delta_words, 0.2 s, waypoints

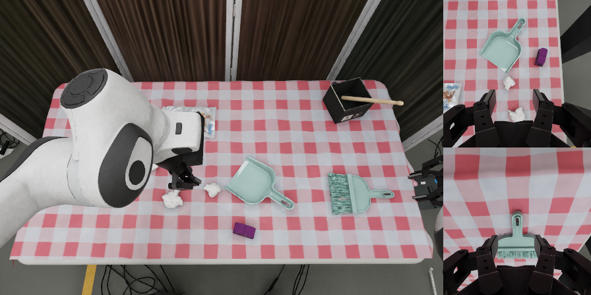R 539 797 216, -53 85 2, -4 1 -100, 51. L -65 611 210, 34 94 -1, -2 0 -100, 51. Camera 890, -1 92 39, 100 1 0

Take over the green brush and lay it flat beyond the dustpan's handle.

R right 3 up 33 near 2 tipnear 1 open 1 L right 0 open 1
